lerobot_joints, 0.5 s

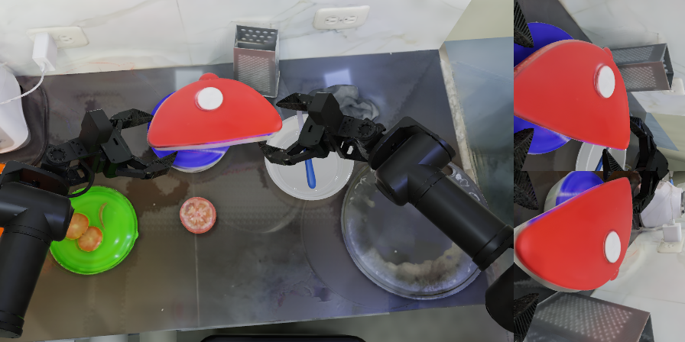R joints -54 -20 68 -64 -42 13 26, 593 86 75, 36 81 -47, 92 -40 0, 94. L joints -30 53 -36 -73 36 6 -48, 564 275 78, 49 -71 -50, -83 -56 0, 90. Camera 185 90 1022, 30 0 -95, 1 -100 0
{"right_j1.pos": -54.3, "right_j2.pos": -20.3, "right_j3.pos": 68.3, "right_j4.pos": -64.1, "right_j5.pos": -42.0, "right_j6.pos": 12.7, "right_j7.pos": 26.1, "right_grip.pos": 99, "left_j1.pos": -30.0, "left_j2.pos": 53.3, "left_j3.pos": -35.9, "left_j4.pos": -72.8, "left_j5.pos": 36.4, "left_j6.pos": 6.3, "left_j7.pos": -48.0, "left_grip.pos": 95}

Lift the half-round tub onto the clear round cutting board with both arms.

{"right_j1.pos": -54.7, "right_j2.pos": -18.6, "right_j3.pos": 68.4, "right_j4.pos": -62.1, "right_j5.pos": -41.8, "right_j6.pos": 12.5, "right_j7.pos": 26.4, "right_grip.pos": 74, "left_j1.pos": -30.6, "left_j2.pos": 52.2, "left_j3.pos": -36.3, "left_j4.pos": -72.0, "left_j5.pos": 35.9, "left_j6.pos": 6.2, "left_j7.pos": -47.8, "left_grip.pos": 72}
